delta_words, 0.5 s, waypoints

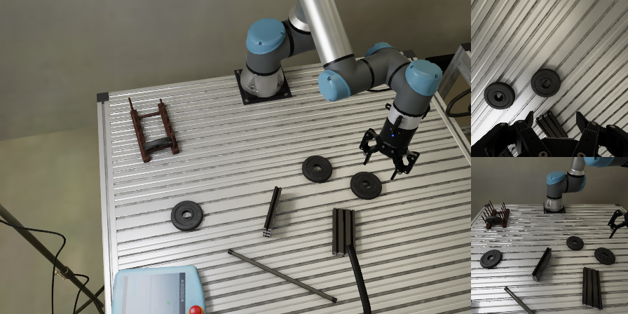R 387 989 601, -10 97 -22, 78 -6 -63, 77. Camera 1126, 0 84 55, 100 0 0

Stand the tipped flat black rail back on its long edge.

R left 5 up 10 near 6 tipnear 2 ccw 2 open 1
